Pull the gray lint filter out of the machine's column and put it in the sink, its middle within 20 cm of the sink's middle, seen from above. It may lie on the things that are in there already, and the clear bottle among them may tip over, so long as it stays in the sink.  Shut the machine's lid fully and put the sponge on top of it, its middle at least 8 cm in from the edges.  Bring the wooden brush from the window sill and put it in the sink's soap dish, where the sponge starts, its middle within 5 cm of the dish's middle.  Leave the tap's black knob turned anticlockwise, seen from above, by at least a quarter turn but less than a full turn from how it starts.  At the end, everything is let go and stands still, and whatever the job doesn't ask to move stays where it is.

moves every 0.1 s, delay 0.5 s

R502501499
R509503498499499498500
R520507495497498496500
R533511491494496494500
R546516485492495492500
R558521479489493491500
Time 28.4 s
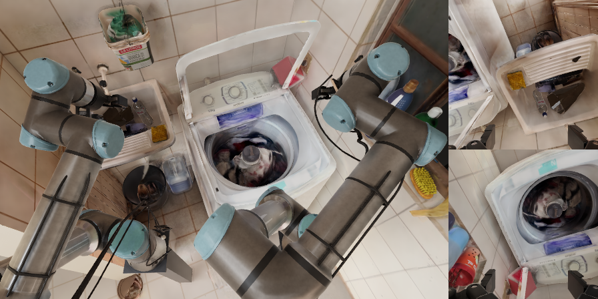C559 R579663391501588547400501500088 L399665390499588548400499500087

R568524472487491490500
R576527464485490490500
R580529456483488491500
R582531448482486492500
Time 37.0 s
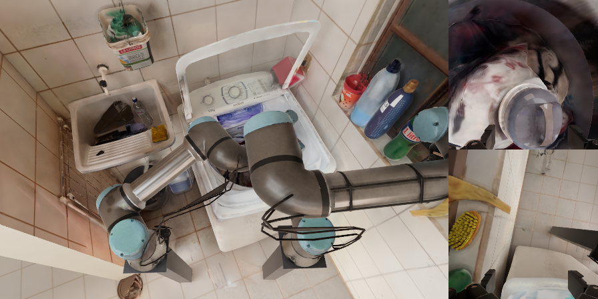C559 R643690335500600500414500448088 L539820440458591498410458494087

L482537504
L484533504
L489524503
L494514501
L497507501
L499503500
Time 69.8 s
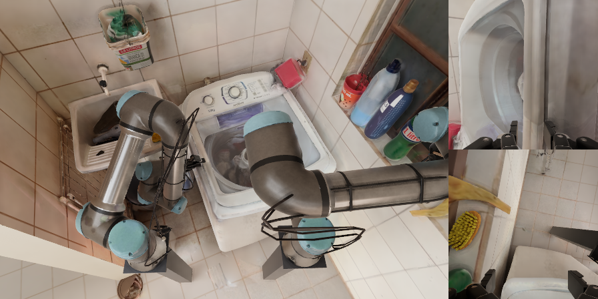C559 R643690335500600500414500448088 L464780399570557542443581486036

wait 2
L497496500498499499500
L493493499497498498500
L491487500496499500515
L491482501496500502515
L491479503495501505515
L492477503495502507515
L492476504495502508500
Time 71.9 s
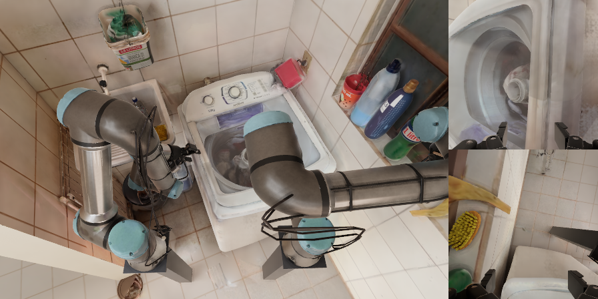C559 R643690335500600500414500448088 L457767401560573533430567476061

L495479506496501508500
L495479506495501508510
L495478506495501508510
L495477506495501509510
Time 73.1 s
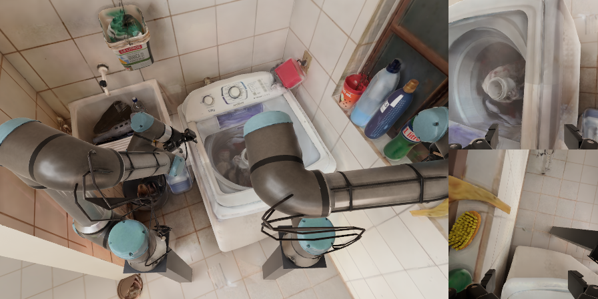C559 R643690335500600500414500448088 L452753405542589521417546469081

L502497501
L502498501
L501498501
hold
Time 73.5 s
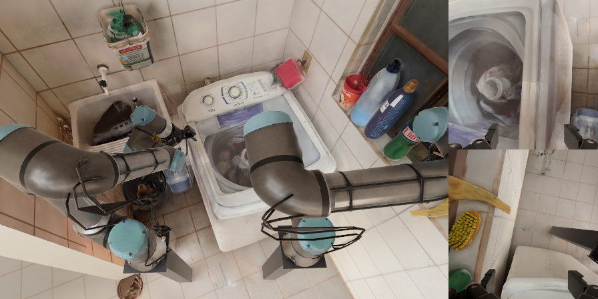C559 R643690335500600500414500448088 L451750406538591518415542468081

hold
hold
hold
hold
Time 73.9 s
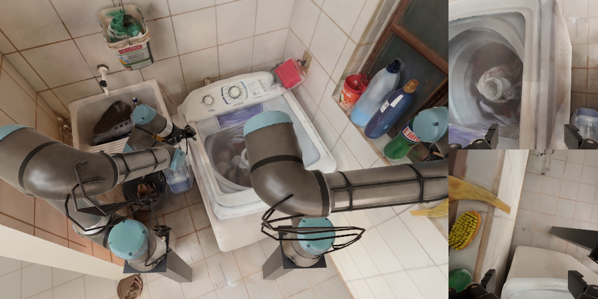C559 R643690335500600500414500448088 L451750406537591518415541468081

L495502504500500501500
L482505516499501505500
L463510533498503511500
L440514548496505518500
L418516558494508523500
L402516559492510526500
L395514554489511525500
L400511544488511522500
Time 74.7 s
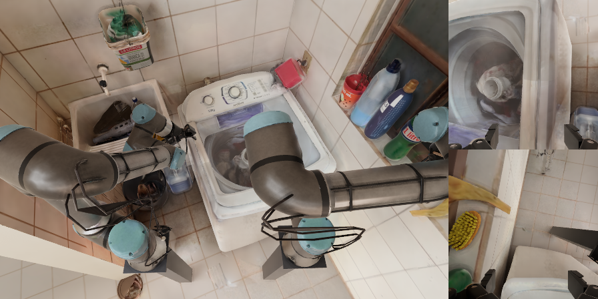C559 R643690335500600500414500448088 L450749407537591518414541469081

L418508531489509517500
L444505519492506511500
L466503510495504506500
L482502505497502503500
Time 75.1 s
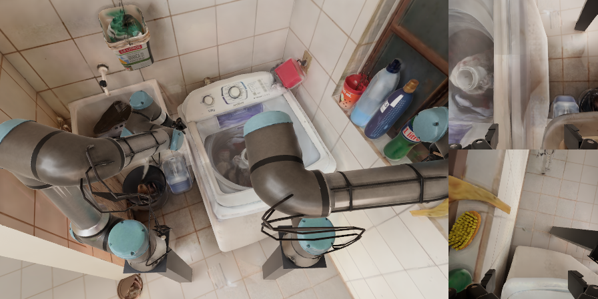C559 R643690335500600500414500448088 L432753420521597513407524473081

L491502502
L495501501
L497501500
hold
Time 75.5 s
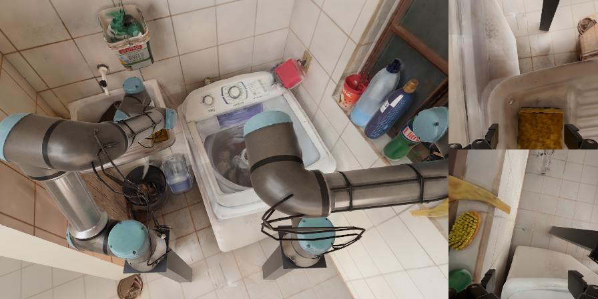C559 R643690335500600500414500448088 L412755428507600503403508478081

hold
hold
hold
hold
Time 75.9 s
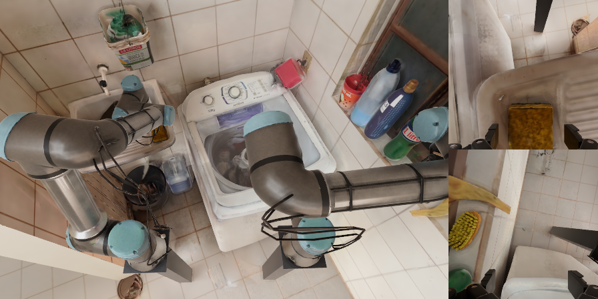C559 R643690335500600500414500448088 L409755429506600501402506480081

L501506500
L501512500
L500516500
L500518499
L500518499
L500517499
L500516499
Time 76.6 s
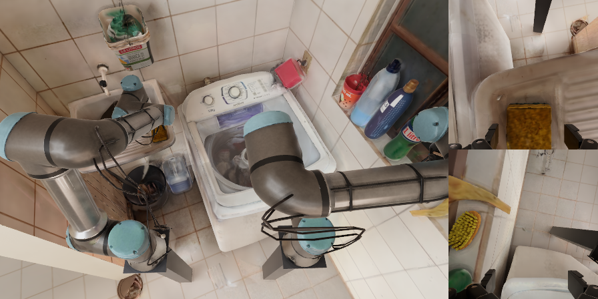C559 R643690335500600500414500448088 L408756429505600501402505480081

L500515500
L500514500
L500513500
L500512499
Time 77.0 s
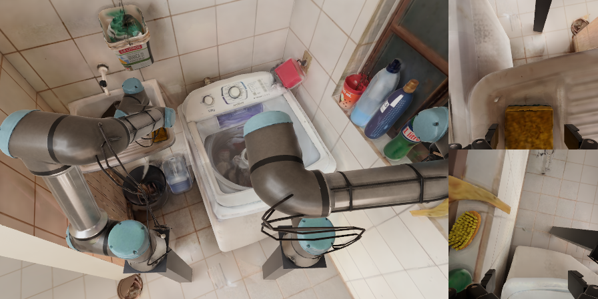C559 R643690335500600500414500448088 L408760429505600501402505480081

L500511499
L500510499
L500509499
L500508500
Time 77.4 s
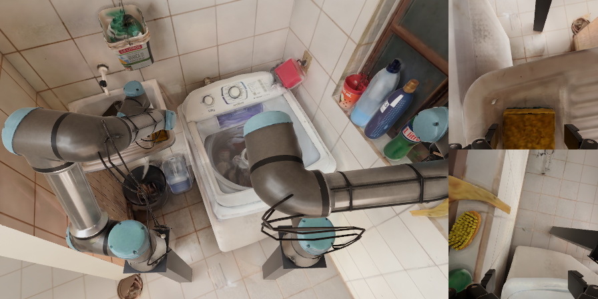C559 R643690335500600500414500448088 L408763429505600501402505480081

L500507500
L500506500
L500505500
L500505499
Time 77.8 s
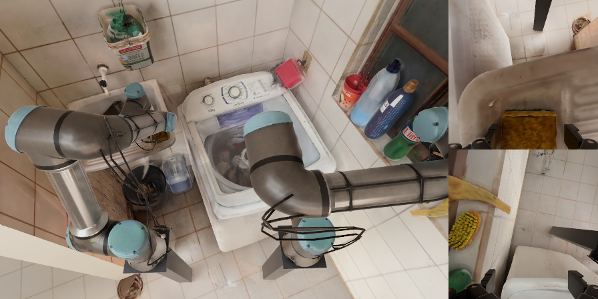C559 R643690335500600500414500448088 L408766429505600501402505480081

L500505499
L500505499
L500504499
L500504500
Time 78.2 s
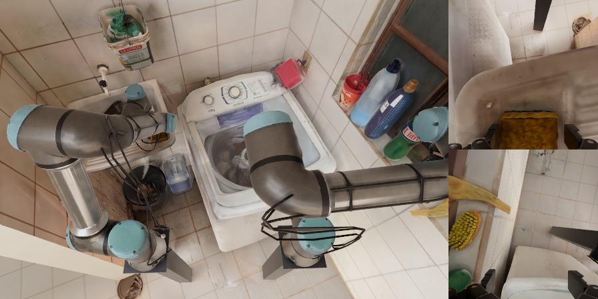C559 R643690335500600500414500448088 L408767429505600501402505480081

L500504500
L500504500
L500504500
L500504499
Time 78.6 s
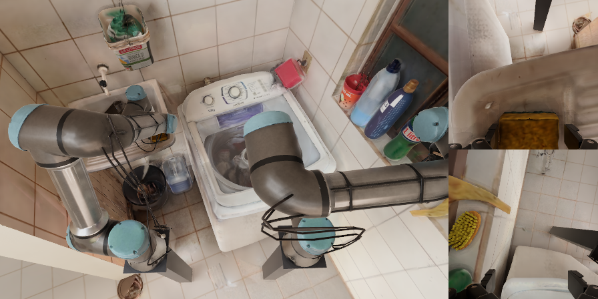C559 R643690335500600500414500448088 L408768429505600501402505480081

L500505499
L500504499
L500503499
hold
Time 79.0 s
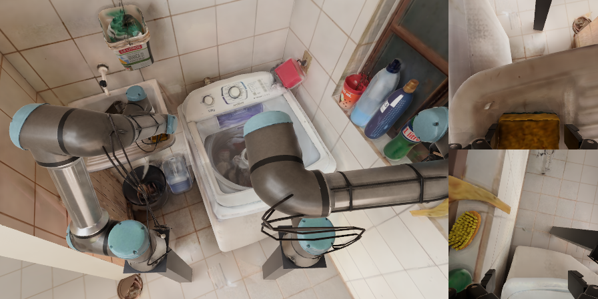C559 R643690335500600500414500448088 L408769429505600501402505480081

hold
hold
hold
hold
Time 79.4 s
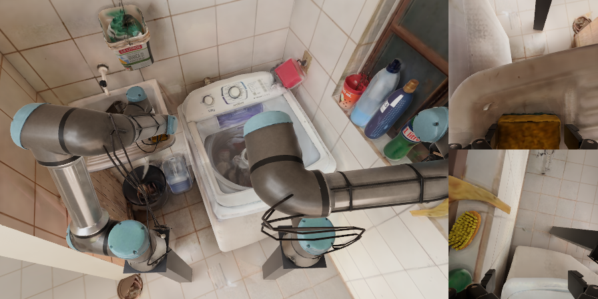C559 R643690335500600500414500448088 L408770429505600501402505480081

L501500500500499500460
L501499500500499500460
L500499500500499500460
hold
L500499500500500500460
L500498500500500500460
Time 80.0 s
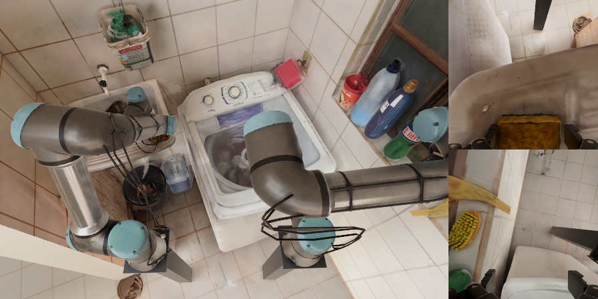C559 R643690335500600500414500448088 L408771429505600501402505480081

L500497501500501500460
L501496501501501500460
L501490501
L501485501
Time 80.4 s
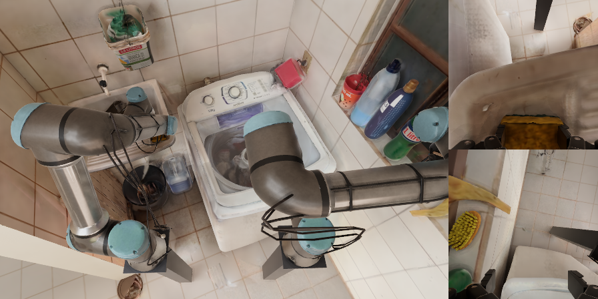C559 R643690335500600500414500448088 L408771429505600501402505479063

L500483501
L500480501
L500478501
L500477501
